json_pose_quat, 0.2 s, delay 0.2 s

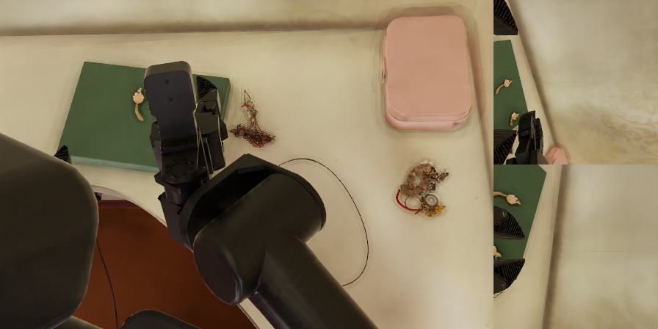R 401 110 93, 73 42 -53, 50 -87 -1, 23. L 257 225 190, 94 -15 -30, -15 -99 2, 105. Camera 68 -185 870, 31 22 -93, 38 -92 -9
{"right": {"position": [0.401, 0.110, 0.093], "rotation": [0.127, -0.847, -0.223, -0.466], "gripper": 0.023}, "left": {"position": [0.257, 0.225, 0.190], "rotation": [0.052, 0.803, -0.054, 0.591], "gripper": 0.105}}

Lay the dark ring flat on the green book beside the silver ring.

{"right": {"position": [0.405, 0.108, 0.101], "rotation": [0.126, -0.846, -0.220, -0.469], "gripper": 0.022}}
